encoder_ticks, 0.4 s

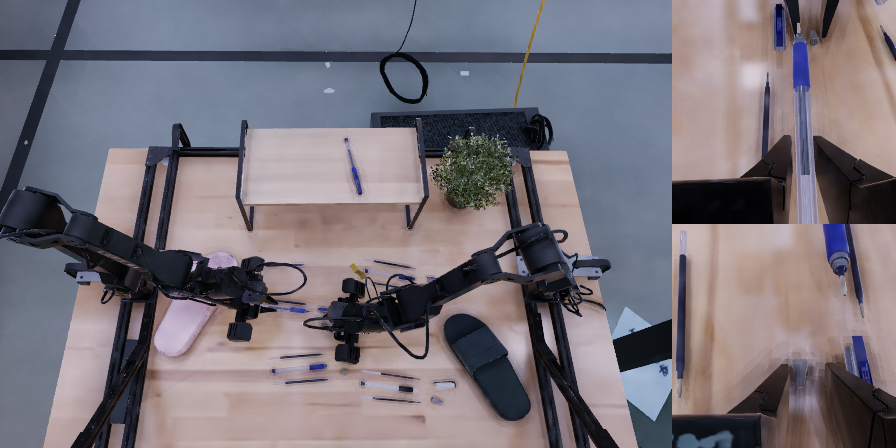R joints 14 121 61 12 14 14, -76 30 11, 8 70 -71, 99 -11 1, 18. L joints -10 78 21 10 -4 -4, -49 151 47, -7 -68 -73, -99 11 -1, 9. Camera -300 20 1051, 41 -1 -91, 0 -100 1
2208,3424,2747,2186,2211,2208,18,1934,2931,2283,2156,2005,2007,9

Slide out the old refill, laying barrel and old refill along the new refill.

2203,3405,2755,2164,2205,2204,19,1934,2931,2283,2156,2005,2007,0
